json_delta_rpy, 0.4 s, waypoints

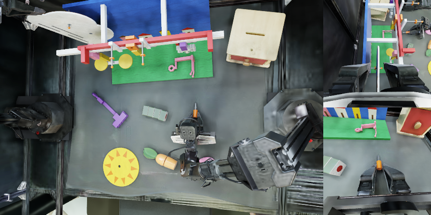R 12 -135 19, 85 -4 -53, 1 -100 10, 15. L 274 205 409, 0 -56 -83, -100 -4 3, 24. Camera 1 -209 875, 5 23 -97, 1 -97 -23

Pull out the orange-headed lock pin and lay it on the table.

{"right": {"position": {"x": -1.9, "y": -0.8, "z": -6.0}, "rotation": {"roll": 0.1, "pitch": -0.3, "yaw": 0.0}, "grip": 0.00}, "left": {"position": {"x": -0.2, "y": 0.1, "z": 0.0}, "rotation": {"roll": 0.0, "pitch": 0.0, "yaw": -0.2}}}
